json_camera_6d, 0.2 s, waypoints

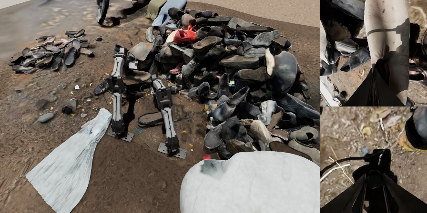R -15 -105 1358, 12 36 93, 98 12 -18, 37. L -281 -330 1324, 11 19 98, 3 98 -19, 4. Camera 1008, 0 -63 -78
{"right": {"position": [-0.015, -0.105, 1.358], "rotation": [0.173, -0.927, 0.333, 0.977, 0.119, -0.177], "gripper": 0.037}, "left": {"position": [-0.281, -0.330, 1.324], "rotation": [0.994, -0.049, -0.099, 0.029, 0.981, -0.191], "gripper": 0.004}}

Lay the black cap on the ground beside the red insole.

{"right": {"position": [0.010, -0.119, 1.301], "rotation": [0.255, -0.948, 0.191, 0.957, 0.219, -0.191], "gripper": 0.000}, "left": {"position": [-0.269, -0.334, 1.271], "rotation": [0.965, -0.085, -0.249, 0.040, 0.983, -0.181], "gripper": 0.000}}
